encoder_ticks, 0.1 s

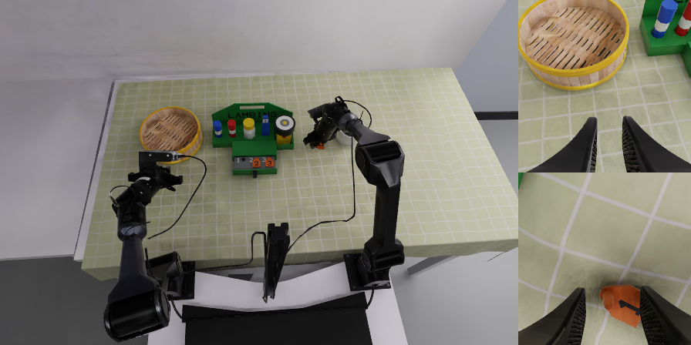R joints 10 126 -92 2 51 -13, 456 -199 22, 16 7 -98, 40 -92 0, 37. L joints 13 51 -32 -32 31 42, 269 304 187, 74 -9 -67, -12 -99 0, 17. Camera -196 48 991, 48 -2 -88, -5 -100 0
2165,3479,998,2066,2631,1903,37,2196,2632,1688,1679,2404,2529,17

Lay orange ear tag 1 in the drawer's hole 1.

2166,3479,998,2067,2631,1896,34,2196,2632,1688,1679,2404,2529,20
